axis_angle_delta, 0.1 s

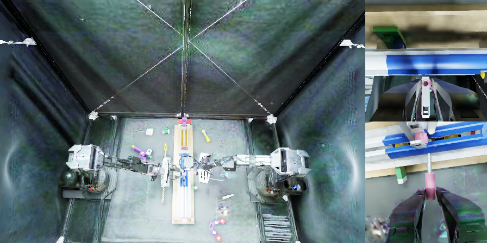R 38 -89 119, -6 27 -96, 99 -9 -9, 12. L 33 1 96, 1 -85 -52, 100 0 1, 16. Camera -208 17 1216, 45 -1 -89, 2 -100 2

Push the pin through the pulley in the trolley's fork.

right position: -0.3 -0.5 -1.0; rotation: -0.20 -0.65 0.73 4.7; gripper: 0.0
left position: 0.0 0.0 0.0; gripper: 0.0
